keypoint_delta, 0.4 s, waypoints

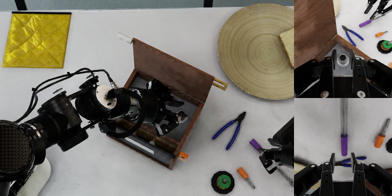R 310 1118 259, -29 90 34, -75 1 -66, 35. L 79 1016 326, 69 71 14, 20 1 -98, 29. Camera 1175, 0 94 33, 100 0 0

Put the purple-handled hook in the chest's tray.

R494541505504499503497499497 L500500500499500504500500495
